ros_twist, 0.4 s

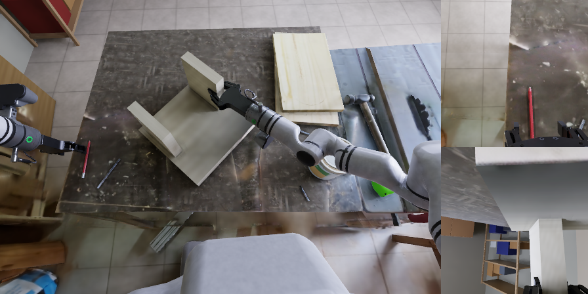R 534 53 140, 68 71 -18, -73 68 -8, 30. L 358 476 78, 18 0 -98, 5 -100 1, 62. Camera 123 39 677, 38 0 -92, 0 -100 0

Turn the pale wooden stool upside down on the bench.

right_twist: {linear: {x: 0.009, y: -0.010, z: -0.023}, angular: {x: 0.06, y: 0.07, z: -0.02}}
right_gripper: {position: 0.000}
left_twist: {linear: {x: 0.000, y: 0.000, z: 0.000}, angular: {x: 0.00, y: 0.00, z: 0.00}}
left_gripper: {position: 0.062}
